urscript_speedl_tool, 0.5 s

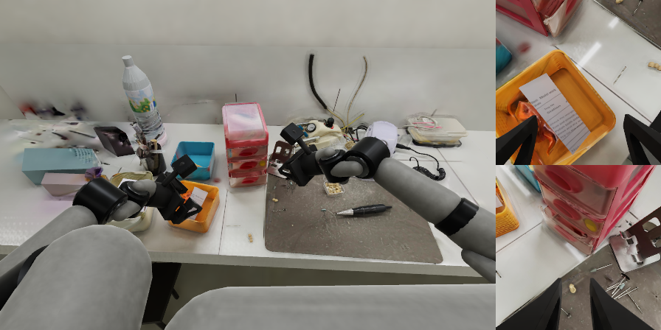R 98 491 464, -54 68 50, 68 0 74, 24. L -154 524 383, 50 76 42, 62 3 -78, 74. Base. Camera 647, 0 72 70, 100 1 0

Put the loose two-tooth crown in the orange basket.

speedl(in_tool([-0.072, 0.066, -0.074, -0.06, -0.01, 0.06]), a=5) # right
rq_move(178) # right
speedl(in_tool([0.057, 0.033, 0.057, -0.11, -0.17, 0.26]), a=5) # left
rq_move(97) # left
set_base([0.000, 0.000, -0.002])
